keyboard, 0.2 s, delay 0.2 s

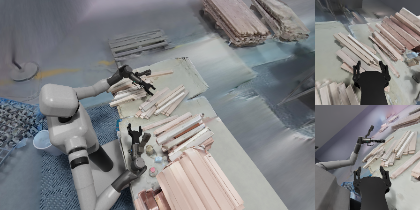R -159 1002 526, -13 5 99, 80 60 7, 72. L -43 1061 878, 78 56 -29, -19 -23 -95, 72. Camera 1238, -1 82 57, 100 1 0

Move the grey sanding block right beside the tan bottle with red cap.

R> a10 f11 w10 k8 q8 l9 L> d7 f4 s4 i7 e3 j3
